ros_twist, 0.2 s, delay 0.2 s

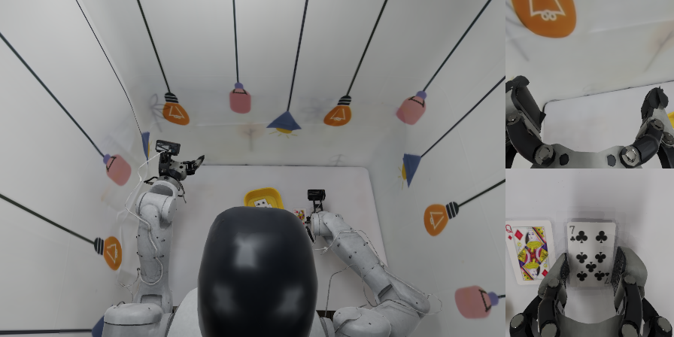R 441 -281 16, 42 -8 -90, 2 -100 9, 55. L 557 236 335, 94 -16 -29, -17 -99 -1, 120. Camera 26 -8 1228, 47 1 -88, 3 -100 1

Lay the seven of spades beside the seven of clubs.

right_twist: {linear: {x: 0.000, y: 0.001, z: 0.104}, angular: {x: 0.00, y: 0.03, z: 0.00}}
right_gripper: {position: 0.070}
left_twist: {linear: {x: 0.000, y: 0.000, z: 0.000}, angular: {x: 0.00, y: 0.00, z: 0.00}}
left_gripper: {position: 0.120}
